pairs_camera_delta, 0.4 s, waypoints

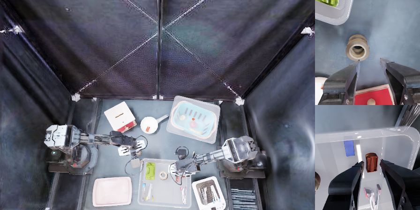R 154 411 1166, 20 44 88, 98 -2 -21, 26. L -146 275 1169, -2 43 90, -94 29 -16, 34. Camera 1250, 1 -44 -90

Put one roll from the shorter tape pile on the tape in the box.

R: position x=-2 y=-6 z=-10 rotation rx=+0.2 ry=-0.1 rz=-0.1 grip=-1 | L: position x=+1 y=+4 z=+6 rotation rx=+0.0 ry=+0.0 rz=+0.1 grip=+1
